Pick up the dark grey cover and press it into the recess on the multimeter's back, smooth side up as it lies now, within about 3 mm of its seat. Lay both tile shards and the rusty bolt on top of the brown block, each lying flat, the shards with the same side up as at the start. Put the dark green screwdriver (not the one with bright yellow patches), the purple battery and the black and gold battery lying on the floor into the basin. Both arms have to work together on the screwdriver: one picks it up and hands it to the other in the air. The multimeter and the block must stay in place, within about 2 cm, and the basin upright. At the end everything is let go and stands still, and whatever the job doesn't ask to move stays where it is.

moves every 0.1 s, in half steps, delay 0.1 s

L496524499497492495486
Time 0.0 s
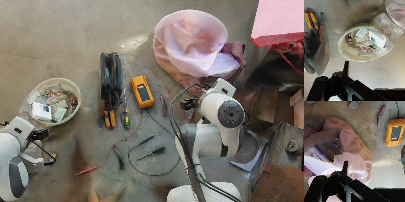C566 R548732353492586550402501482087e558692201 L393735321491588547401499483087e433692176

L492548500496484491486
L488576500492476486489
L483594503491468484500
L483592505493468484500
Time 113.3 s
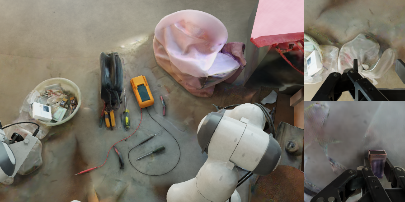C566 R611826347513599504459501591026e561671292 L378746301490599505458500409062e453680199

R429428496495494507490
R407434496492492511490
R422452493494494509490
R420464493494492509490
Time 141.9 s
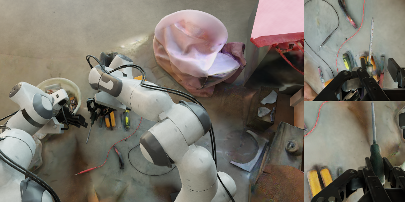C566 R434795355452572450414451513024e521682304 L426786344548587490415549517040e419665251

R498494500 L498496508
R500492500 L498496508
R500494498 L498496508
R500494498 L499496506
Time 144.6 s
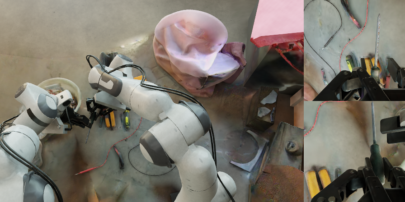C566 R434794355451572451414451514024e521682304 L431791344550585488417552518040e419666255

L510528500505498505500
L508528500505498505500
L508528500505498505500
L506526499505498505500
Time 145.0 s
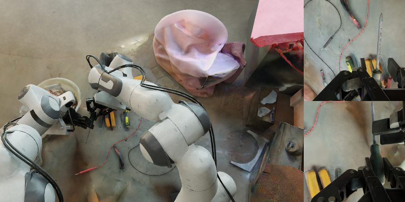C566 R434794355451572451414451514024e521682304 L432793344550586488416552518040e419666256

L504524499
L502520500
L502518500
L502516500
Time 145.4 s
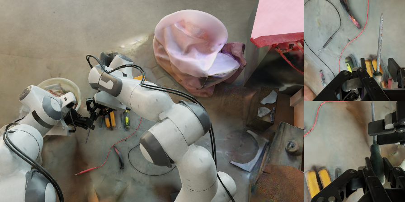C566 R434794355451572451414451514024e521682304 L433794344550586488416552518040e419666257

L502516500
L502512500504500503460
L500508498502500502460
L498502500500500500463
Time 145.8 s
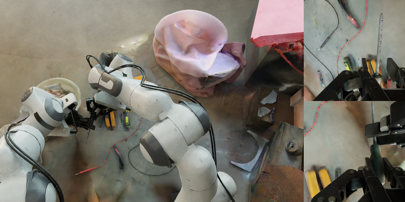C566 R434794355451572451414450514024e521682304 L433796344549587490415550519027e419666257

L498500500500500500473
L498498502500500500482
L500498502500500500492
L500498500500500500495
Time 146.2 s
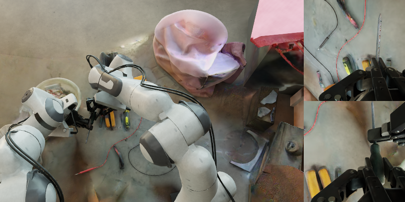C566 R434794355451572451414450514024e521682304 L433796344549587490415550519005e419666257

L500498500500500500495
L500498500500500500495
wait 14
R500502500500500500526
R500502500500500500526
R500502500500500500526
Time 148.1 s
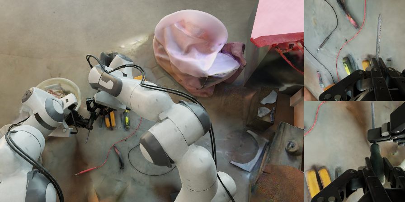C566 R434794355451572451414450514032e521682304 L433796344549587490415550519005e419666257

R500502500500500500517
R500500500500500500508
hold
hold
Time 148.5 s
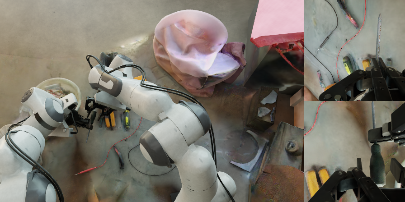C566 R434794355451572451414450514050e522681304 L433796344549587491415550519005e419666256

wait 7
R513482515
R525462527
R541442541
R556426546
R568418548
R580422538502496492500 L486502511499498504495
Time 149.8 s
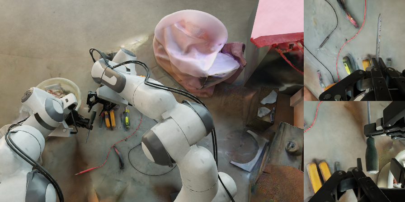C566 R438787362448571452416448514050e524680304 L433796344549587491415550519005e419666257

R588426527504496489500 L471502525498496508495
R592432518505496487500 L456502538498494512495
R597440505507498483500 L438502557499492518495
R601446493508500481500 L425504571500492522495
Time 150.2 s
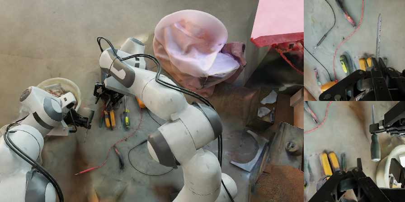C566 R448777368451574454414450511050e529677301 L429795346546588491413547516005e419667258

R605452484510500480500 L417506580499492524495
R588464478505500483500 L432508568500492520495
R591470471507500483500 L431510570500492520495
R596474468508500481500 L427512573502492523495
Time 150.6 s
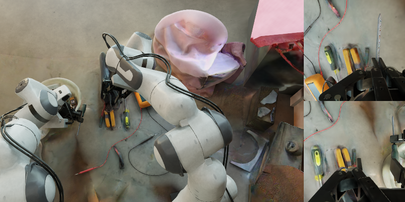C566 R459771368455579458411454508050e534673294 L420795354539592492409539511005e418668262

R607474466510500480500 L417512580501490527495
R592476469510502482500 L432510568502492523495
R581478471509502483500 L431510572502492521495
R574482474509504485500 L427510573502492523495
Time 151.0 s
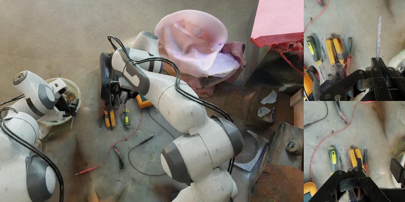C566 R469768365460583461409459506050e538669288 L410795362530595494405530507005e416670267

R574486476509504483500 L417510582503490525495
R563490482509504485500 L431510570502492521495
R548494485506502489500 L431510572502492521495
R534498490504502491500 L426510575504492523495
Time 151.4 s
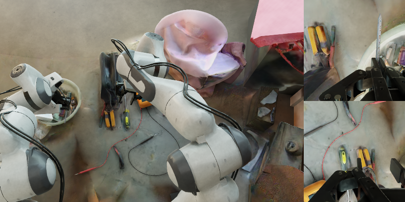C566 R476766363463586464407463505050e541667283 L401795370522598496402522502005e415672272

R528502493503502493500 L417510582503490525495
R525504497502504492500 L431510570504492521495
R523504496502504492500 L431512572504492521495
R523502496502502492500 L426514575506492524495
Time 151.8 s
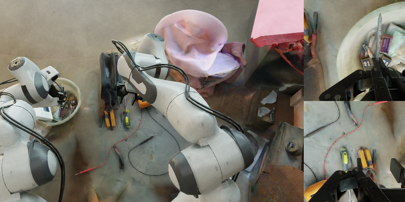C566 R477766363464586465407463505050e542667281 L392795378513599497401513497005e414675278

R519500498501502494500 L423514579506492524495
R513498498 L433532572504492521495
R507498497 L445548563504494519495
L462568550503498515495
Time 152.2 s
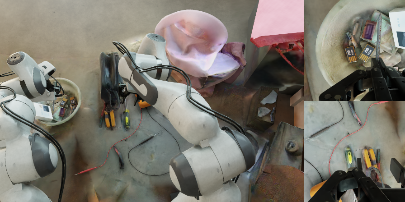C566 R479766362466588466406466505050e542666280 L383797385505600499400505492005e413679283

L474578538502500511495
L482560529502502509495
L487554526502502509495
L490544522503502507495
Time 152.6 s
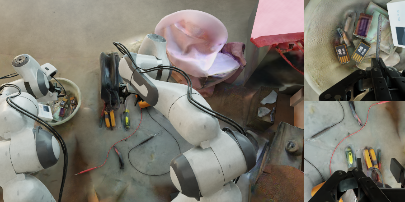C566 R479766362466588466406466506050e543666280 L381806387503600499400503491005e412683289

L492542521503502507495
L492534521503502505495
L494532521505502505495
L494528521505502505495
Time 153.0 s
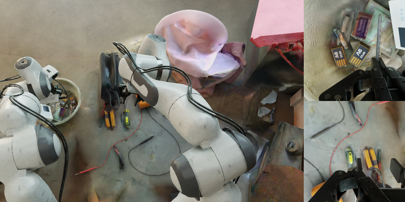C566 R479766362466588466406466506050e543666280 L380811387502600498400502491005e411685291

L496526520505502505495
L497526518503502505495
L499528518
L499528518
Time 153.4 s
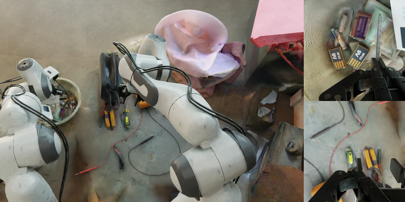C566 R479766362466588466406466506050e543666280 L380814388502600498400502491005e411687292

L498524520504502503495
L498518520506502503495
L496512520506502503495
L496508520506502503495
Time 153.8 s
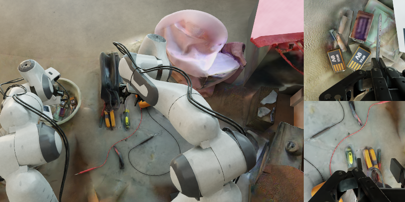C566 R479766362466588466406466506050e542666280 L380816388501600498400501491005e411688293

L497508518
L499508518
L499508514
L498506510
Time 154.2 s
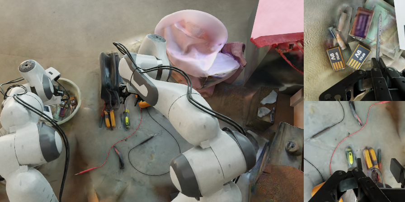C566 R479766362466588465406466506050e542666280 L380817389501600500400501491005e411688294

L497504506
hold
hold
hold
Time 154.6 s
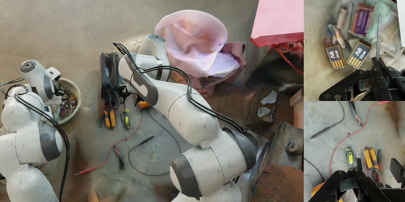C566 R479766362466588465406466506050e542666280 L380817390501600501400501491005e411689294

hold
hold
hold
hold
L500498498498500500515
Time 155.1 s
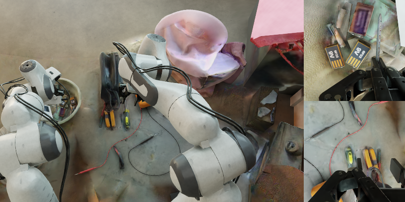C566 R479766362466588466406466505050e542666280 L379817390500600501400500492005e411689294

L500496498498500500515
L502496498498500500514
L503498496
L503498496
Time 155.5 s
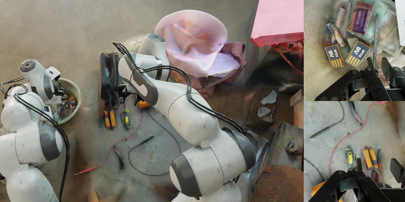C566 R479766362466588466406466505050e542666280 L379817391500600501400500492020e411689294

L503498494
L503498494
L503498494
L503498494
L503498496
hold
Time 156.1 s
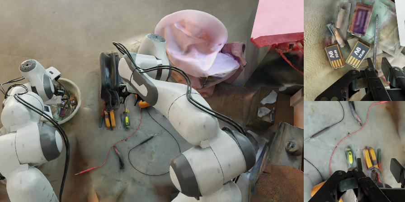C566 R479766362466588466406466505050e542666280 L379817390500600500400500492020e411689294

hold
hold
hold
hold
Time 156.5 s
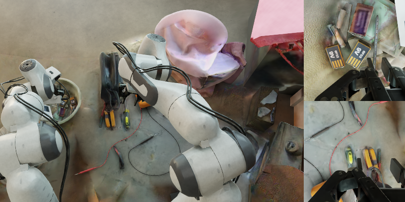C566 R479766362466588466406466505050e542666280 L379817390500600500400500492020e411688294

L500476498
L500450498
L500410498
L500380498
L499378496
L500388492
